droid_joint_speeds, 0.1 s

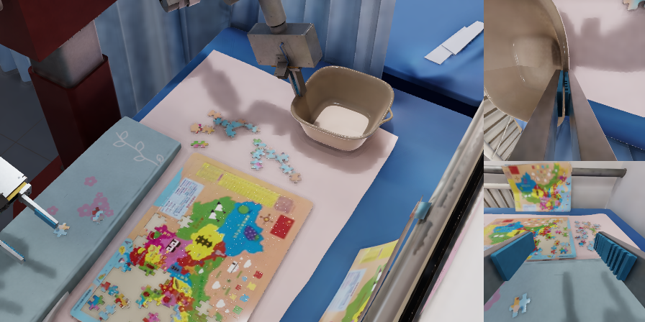R joints 47 -93 82 122 -33 -12 -153, 286 -397 151, 93 0 -36, 0 -100 0, 74. L joints 43 109 -67 -73 8 106 62, 479 235 90, 35 5 -93, -94 -3 -35, 2. Camera 888 -686 1051, -33 54 -77, 85 52 0

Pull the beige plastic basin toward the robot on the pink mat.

[0.00, 0.00, 0.00, 0.00, 0.00, 0.00, 0.00, 0.00, 0.07, 0.05, 0.03, -0.11, 0.05, 0.09, 0.01, 1.00]
